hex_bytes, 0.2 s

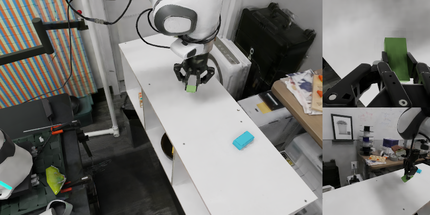R 106 608 602, -3 100 -3, 99 3 -13, 32. Camera 974, 0 77 64, 100 0 0

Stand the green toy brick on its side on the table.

7A27E58047CF678708FEC
